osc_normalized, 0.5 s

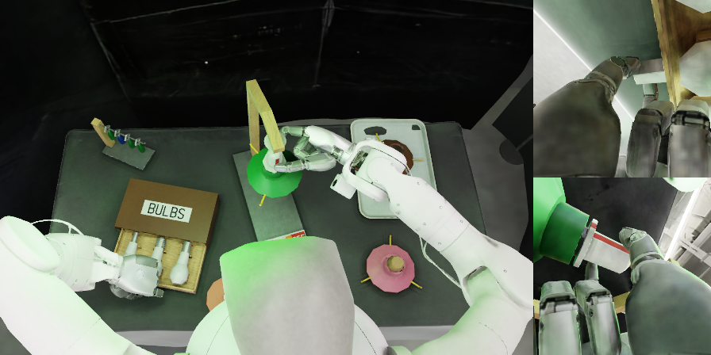R 459 1 326, -27 94 -21, -95 -23 20, 45, tips -53 -67 200, -49 -122 200, -26 -78 97, -6 -80 91, 13 -86 81. L 231 333 30, -6 11 -99, 19 -97 -12, 12, tips -41 86 191, -43 108 193, -25 79 97, -4 81 92, 15 86 82. Camera 48 38 1169, 40 -2 -92, -3 -100 0

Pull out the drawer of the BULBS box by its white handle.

[0.000, 0.000, 0.000, 0.000, 0.000, 0.000, -0.01, 0.000, 0.000, 0.000, 0.000, 0.000, 0.000, 0.000, 0.000, 0.000, 0.000, 0.000, 0.000, 0.000, 0.000, 0.000, -0.003, 0.007, -0.002, 0.006, 0.000, 0.002, -0.13, -0.058, -0.110, 0.036, -0.043, 0.122, 0.031, 0.000, 0.000, 0.000, 0.000, 0.000, 0.000, 0.000, 0.000, 0.000]
